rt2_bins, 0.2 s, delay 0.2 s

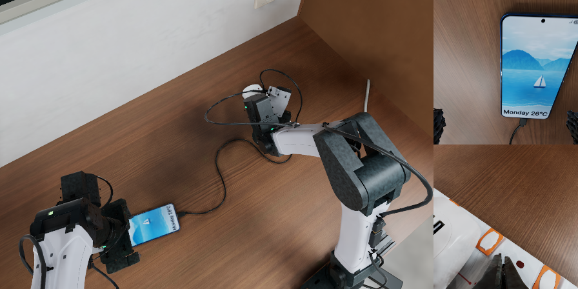R 444 -407 41, 44 -70 -56, -83 -55 4, 0. L 345 118 88, -6 -21 -98, 97 -24 -1, 89. Camera 159 9 764, 36 -25 -90, -56 -83 1

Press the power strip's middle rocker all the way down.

0 130 127 127 128 128 128 255 128 128 128 128 128 128 0
